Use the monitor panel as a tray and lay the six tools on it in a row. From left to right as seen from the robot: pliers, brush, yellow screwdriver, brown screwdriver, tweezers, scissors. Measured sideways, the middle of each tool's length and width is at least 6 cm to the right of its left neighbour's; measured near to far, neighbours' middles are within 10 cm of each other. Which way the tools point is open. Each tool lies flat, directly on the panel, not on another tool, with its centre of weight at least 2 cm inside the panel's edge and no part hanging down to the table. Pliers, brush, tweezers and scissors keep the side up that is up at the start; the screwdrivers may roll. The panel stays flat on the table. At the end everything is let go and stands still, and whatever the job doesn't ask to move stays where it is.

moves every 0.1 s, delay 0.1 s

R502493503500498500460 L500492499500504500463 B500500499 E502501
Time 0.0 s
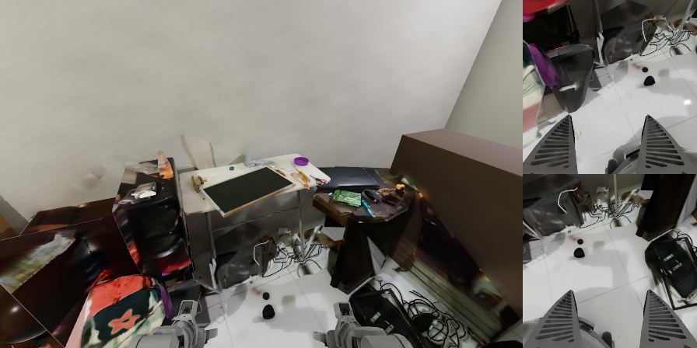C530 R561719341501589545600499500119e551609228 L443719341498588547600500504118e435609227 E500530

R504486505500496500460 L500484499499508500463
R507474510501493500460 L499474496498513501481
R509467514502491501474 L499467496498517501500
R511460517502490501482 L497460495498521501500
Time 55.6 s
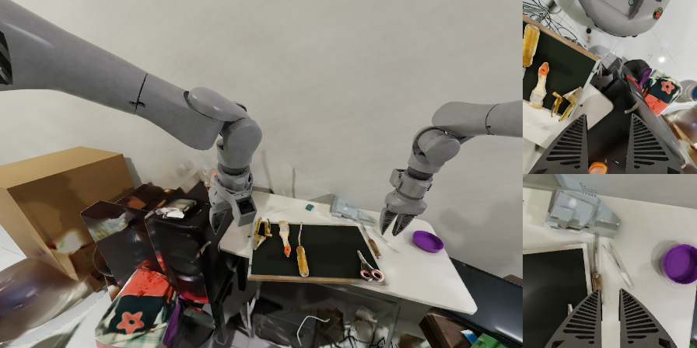C530 R609632384501600509599501485030e613525303 L476610368485595528412500453072e427484304 E500530

B497484520
B497484520
B496484520
B496484520
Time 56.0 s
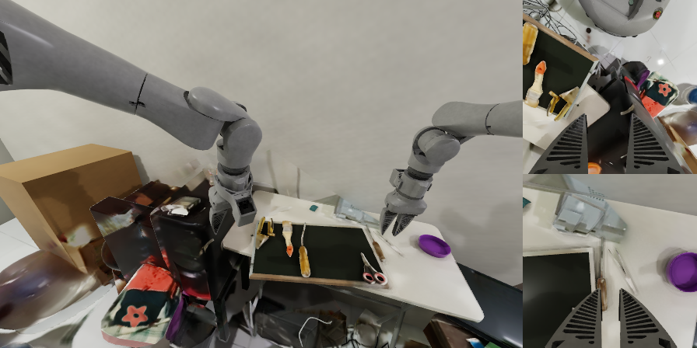C530 R611634385501600509599501485030e615527304 L478613368485595528412500453072e430486304 E500530

B496485520
B497485520
B497488514
B498491508
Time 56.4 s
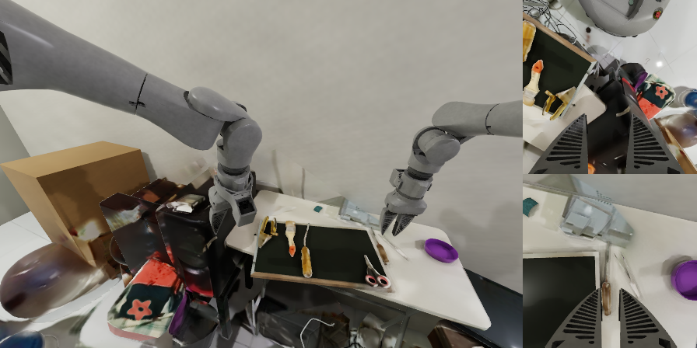C530 R609633383501600509599501485030e613526302 L476611367485595528412500453072e428485304 E500530

B499494503
hold
hold
hold
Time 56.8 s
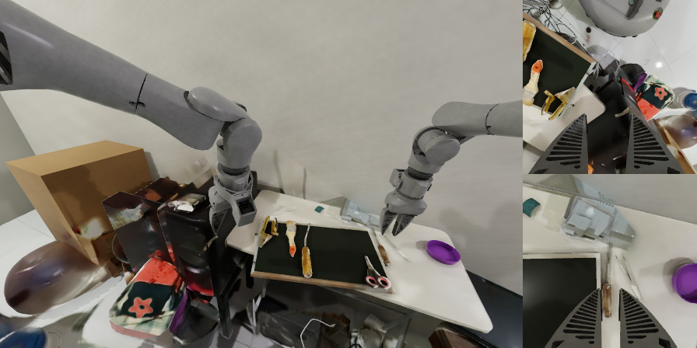C530 R608634381501600509599501484030e610528302 L474612366485595528411500454072e426486303 E500530

hold
R500508506499499501486
R500516512497498501486
R500530508496498500494
R498539503497498499500
R499537498
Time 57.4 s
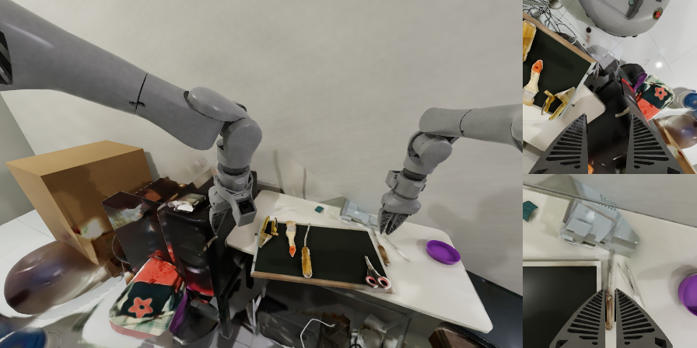C530 R608640386499600508599502485015e602534308 L474612366485595528411500454072e426486303 E500530

R499531497
R501522497
R502517497
R503510497
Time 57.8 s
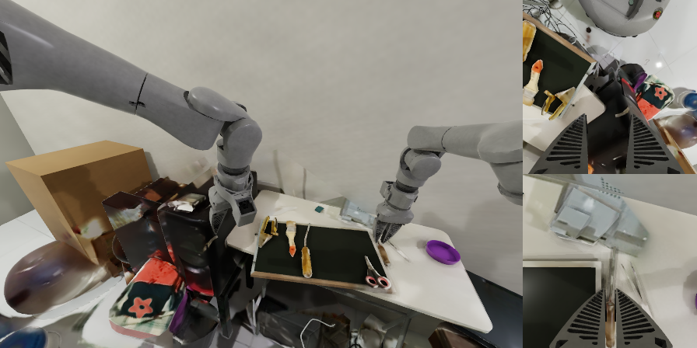C530 R607649387499600507599502486015e598541310 L474612366485595528411500454072e426486303 E500530

R502506496
R502504497
R502503498
R501502498
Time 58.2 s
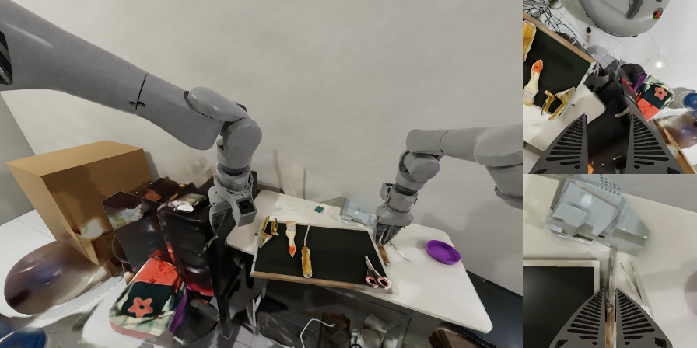C530 R608651386500600507599501486015e598542310 L474612366485595528411500454072e426486303 E500530

R502503497
R501502498
hold
hold
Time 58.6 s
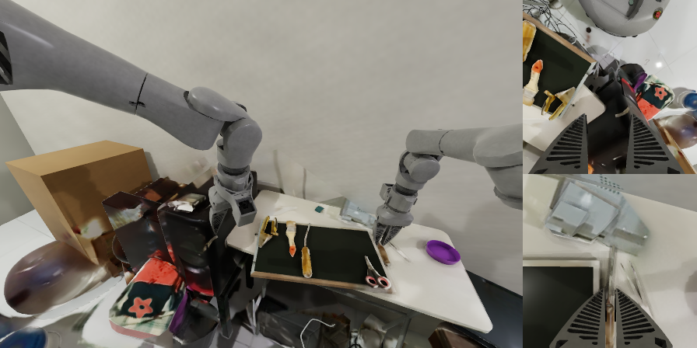C530 R608651386500600507599501486015e597542310 L474612366485595528411500454072e426486303 E500530

hold
R500501499499500500485
R500500499499500500485
R500500499500500500495
hold
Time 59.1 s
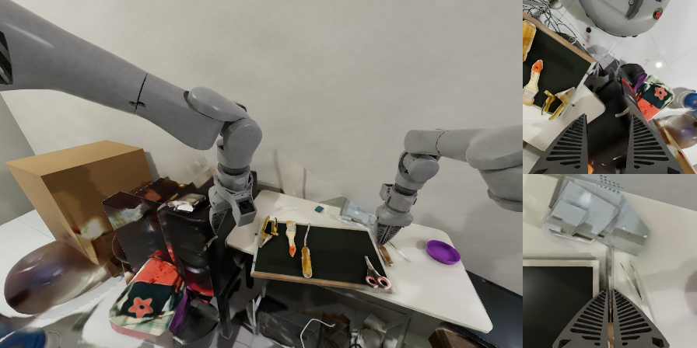C530 R608651386500600506599501487004e596543310 L474612366485595528411500454072e426486303 E500530

hold
R500491500
R500481501
R498473503
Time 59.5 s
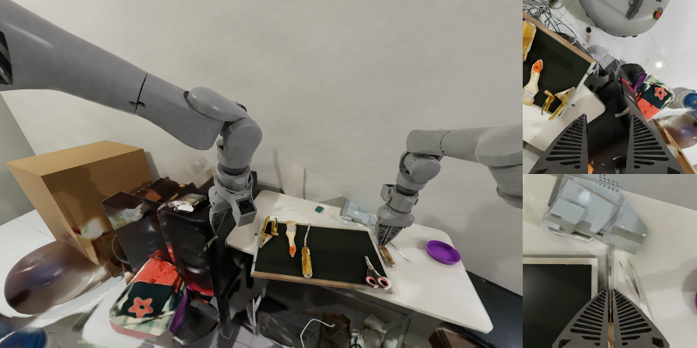C530 R609650385501600506599500487004e598541309 L474612366485595528411500454072e426485303 E500530

R497472504
R497481504
R497490504
R497496503
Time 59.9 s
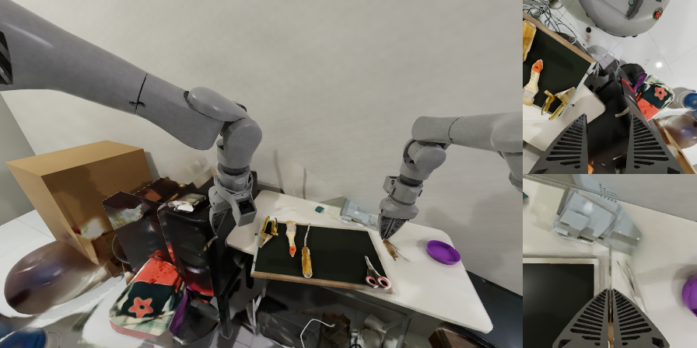C530 R609643385501600506599500487004e600537309 L474612366485595528411500454072e426485303 E500530

R497497502
R497497502
R497496503
R498497503
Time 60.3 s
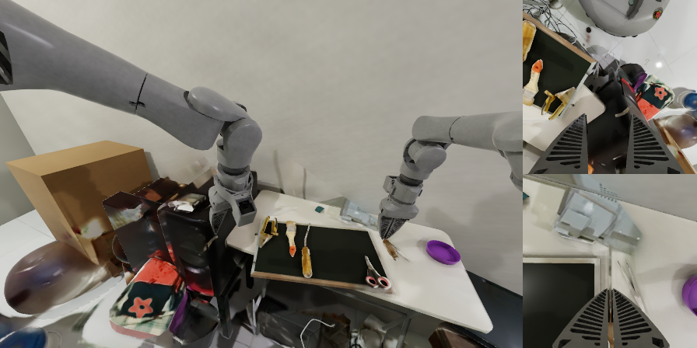C530 R609643385501600506599500487004e600536309 L474612366485595528411500454072e426485303 E500530

R498499502
hold
hold
hold
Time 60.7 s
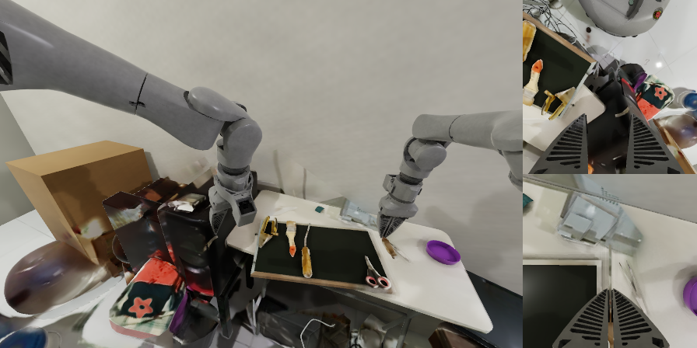C530 R608642386500600507599501486004e600536309 L474612366485595528411500454072e426486303 E500530

R490496496
R479492493500502500496
R461486491501503501496
R451484488501503500496
R441486485500503500496
